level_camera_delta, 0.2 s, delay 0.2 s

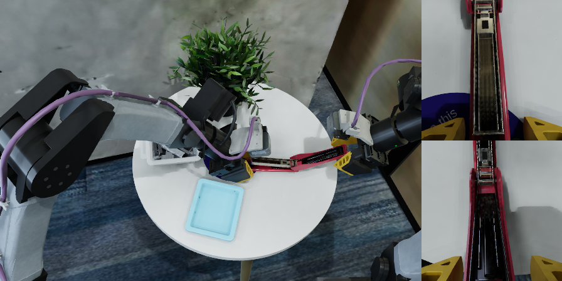R 271 661 391, -60 80 8, 7 -5 100, 42. L 91 705 389, 70 71 -4, -6 0 -100, 36. Camera 718, 1 84 54, 100 -1 0

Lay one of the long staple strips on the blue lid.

R533461493497500494501 L501465504504500496499
